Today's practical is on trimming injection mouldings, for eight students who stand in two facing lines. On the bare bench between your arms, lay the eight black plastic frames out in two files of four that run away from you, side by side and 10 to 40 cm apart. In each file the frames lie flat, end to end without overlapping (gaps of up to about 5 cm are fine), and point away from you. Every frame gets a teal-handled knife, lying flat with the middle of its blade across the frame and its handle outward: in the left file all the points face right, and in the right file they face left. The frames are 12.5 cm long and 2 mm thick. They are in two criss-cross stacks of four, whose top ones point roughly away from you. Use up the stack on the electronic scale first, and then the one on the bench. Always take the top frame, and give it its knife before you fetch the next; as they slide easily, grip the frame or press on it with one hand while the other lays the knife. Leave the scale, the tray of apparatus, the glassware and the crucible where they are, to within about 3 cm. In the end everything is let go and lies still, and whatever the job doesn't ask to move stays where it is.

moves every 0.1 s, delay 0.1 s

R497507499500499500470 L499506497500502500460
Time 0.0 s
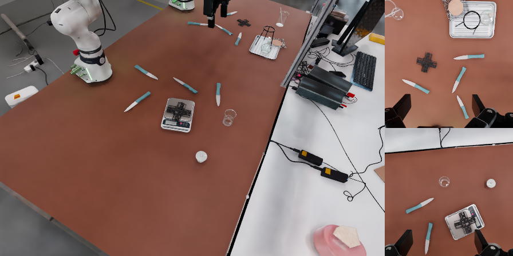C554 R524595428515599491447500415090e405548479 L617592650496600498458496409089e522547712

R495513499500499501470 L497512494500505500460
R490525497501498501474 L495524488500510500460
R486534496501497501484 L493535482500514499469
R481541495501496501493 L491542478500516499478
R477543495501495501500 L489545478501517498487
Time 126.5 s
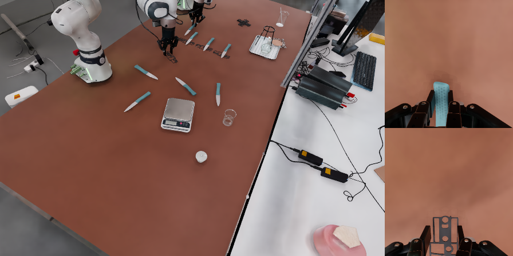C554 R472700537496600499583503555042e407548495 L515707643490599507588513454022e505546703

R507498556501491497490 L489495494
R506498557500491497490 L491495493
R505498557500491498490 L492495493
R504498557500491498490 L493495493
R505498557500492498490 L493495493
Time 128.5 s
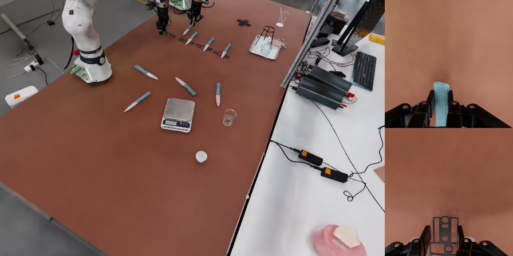C554 R458705606496600500544502590042e429568516 L512706642490599505589511456022e503545705

R514510526499503496490
R514509523499503496490
R514507520500503495490
R514506519500503495490
R514504515499503495490
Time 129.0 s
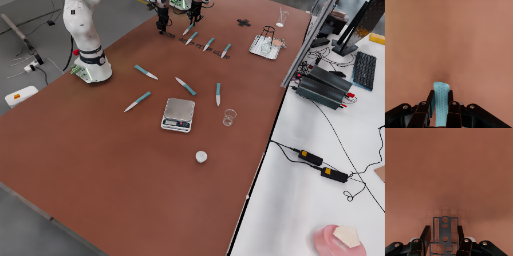C554 R458709611495600500543502590042e432572520 L512706642490599505589511456022e503545705

R514504515499502495490
R514504515499502495490
R514504513499502495490
R514504513499503495490
R514504513499503495490
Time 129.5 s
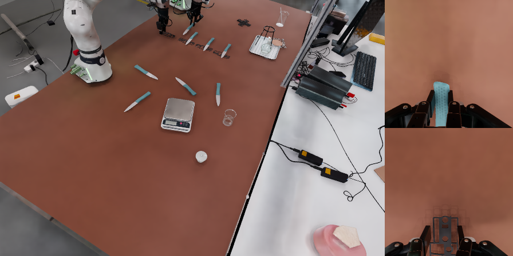C554 R457710614495600500543502590042e433574522 L512706642490599505589512456022e503545704

R514503511499503495490
R514502510499503494490
R514501509499503494490
R514500508499503494490
R514500508499502495490
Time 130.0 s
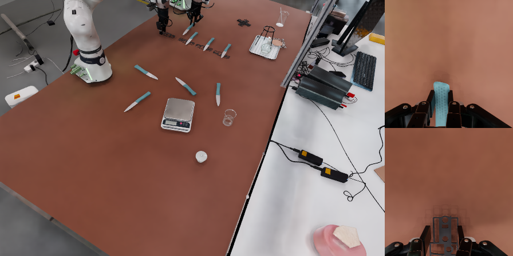C554 R457711615495600500543502590042e433575523 L512706642490599505589512456022e503545704

R515500508500502495490
R512500507500502496490
R508500505500502497490
R503501503
hold
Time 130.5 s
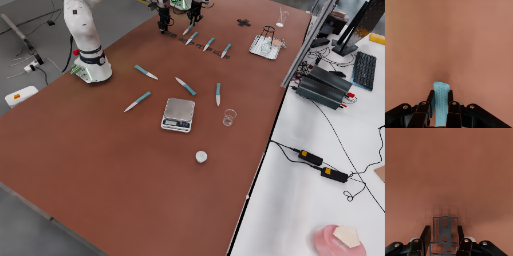C554 R461711617499600500545501589042e433576524 L512706642489599505589512455022e503545704

hold
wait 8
R501503498 L495501500
R502506497 L489501499
R503508497 L478502498
R503510498 L467503496
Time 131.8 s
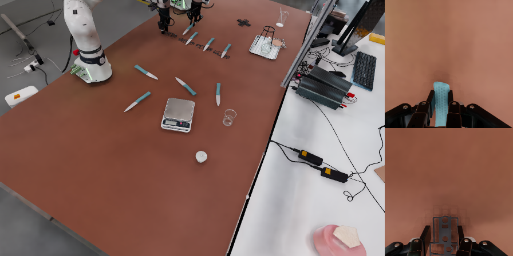C554 R461711617500600499546501589042e433576525 L511706642489599505588512455022e503545704

R503509499 L458504494
R503508501 L453504493
R503505503 L465503493
R503504504 L468504493498497499490
R502502505 L472505493498497499490
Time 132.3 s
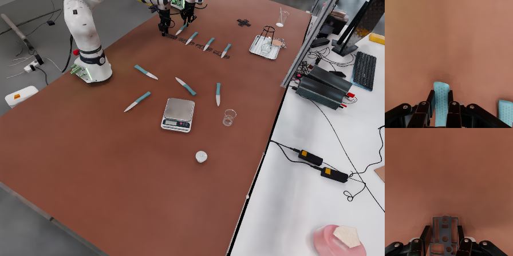C554 R462714615499600498546502589042e433577525 L498707641489599507587513453022e501546702

R502502505 L473505493498497499490
R502502505 L478505494498497500490
R502502505 L482507493498497499490
R502502504 L486508493498497499490
R501502503 L487509493498497499490
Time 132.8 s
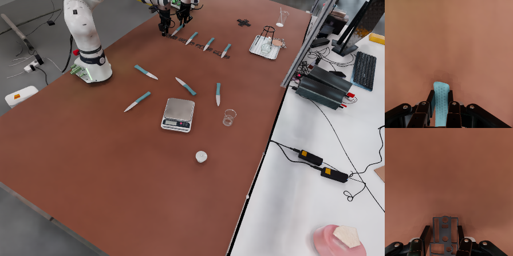C554 R462714616499600499546501589042e434578525 L492709640489599507588513453022e500546700

R501501502 L487510493
L488510493
L488509493
L489509493
L491507494
